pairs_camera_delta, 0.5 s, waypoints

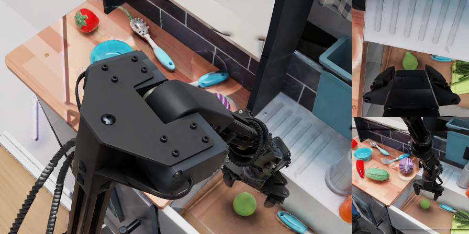R 113 108 674, 7 41 91, 85 46 -27, 56. Camera 608, 0 -52 -85

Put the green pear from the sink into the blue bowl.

position x=-1 y=+32 z=+55 rotation rx=-2.2 ry=+1.6 rz=-4.9
